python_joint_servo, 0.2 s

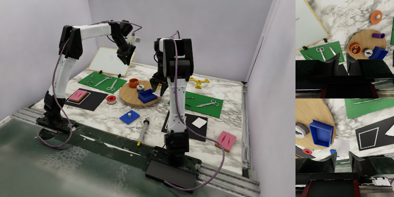R joints 27 111 94 -70 1 44, 304 -125 119, 6 1 -100, -29 -96 -2, 45. L joints -19 124 120 -56 0 0, 481 143 159, 47 -16 -87, -32 -95 0, 26. Camera -473 -370 673, 75 29 -59, 37 -93 0
right.servo_j([0.476, 1.929, 1.635, -1.219, 0.021, 0.773])
right.gripper.move(0.045)
left.servo_j([-0.335, 2.161, 2.088, -0.973, -0.003, 0.002])
left.gripper.move(0.026)

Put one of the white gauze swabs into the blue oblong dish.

right.servo_j([0.517, 2.053, 1.847, -1.356, 0.009, 1.004])
right.gripper.move(0.000)
left.gripper.move(0.025)
